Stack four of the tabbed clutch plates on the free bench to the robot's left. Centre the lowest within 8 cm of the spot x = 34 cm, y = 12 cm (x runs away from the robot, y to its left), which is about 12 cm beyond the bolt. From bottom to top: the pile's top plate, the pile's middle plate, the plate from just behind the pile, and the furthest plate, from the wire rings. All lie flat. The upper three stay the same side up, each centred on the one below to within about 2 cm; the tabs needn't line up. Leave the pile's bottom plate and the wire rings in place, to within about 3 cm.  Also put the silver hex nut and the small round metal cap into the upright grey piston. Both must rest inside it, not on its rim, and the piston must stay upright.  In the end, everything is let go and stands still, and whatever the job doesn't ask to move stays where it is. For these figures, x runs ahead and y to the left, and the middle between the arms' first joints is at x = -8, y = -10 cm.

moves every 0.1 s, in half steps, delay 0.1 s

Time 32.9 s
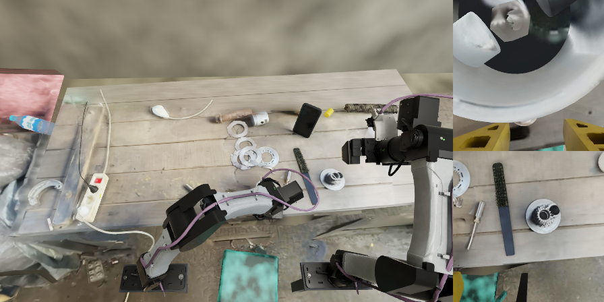C558 R594650339499589545600502500094 L530723325503597525600499491035

L485510519
L489510514
L495508508
L495508504
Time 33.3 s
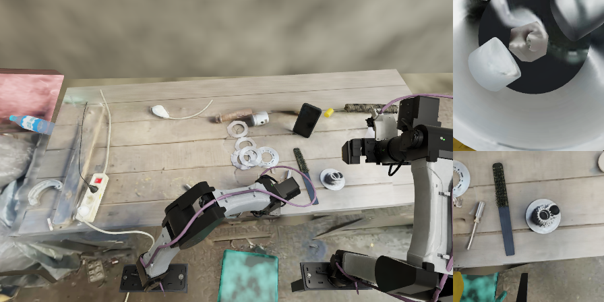C558 R594650339499589545600502500094 L529724327503597525600499491035

L496508502
L496508502
L496508502
L496508502
L496508502
L497508501
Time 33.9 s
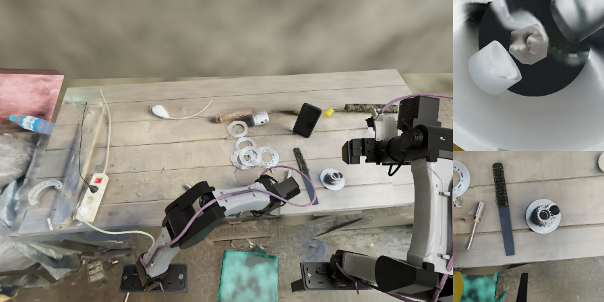C558 R594650339499589545600502500094 L529724328503597525600500490035

L498504499
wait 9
L498504499499500502493
L498506499499500502493
L498506499499500502467
